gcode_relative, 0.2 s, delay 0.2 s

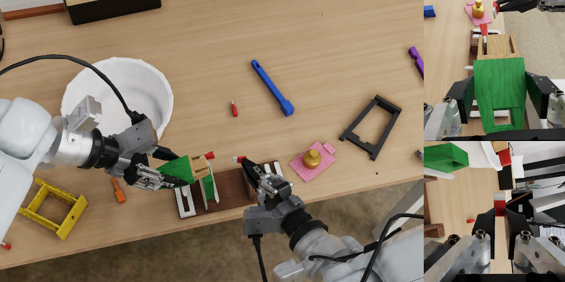R 541 -74 151, 92 29 -27, 31 -12 94, 11. L 557 44 150, -13 -76 -64, -98 2 18, 52. Camera 181 80 1010, 44 -11 -89, -24 -97 0

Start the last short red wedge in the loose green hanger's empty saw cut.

T1 G91 G1 X-3.3 Y10.9 Z3.6 A-3.7 B-1.8 C4.9 S0.0
T2 G91 G1 X0.0 Y0.0 Z0.0 A0.0 B0.0 C0.0 S10.8
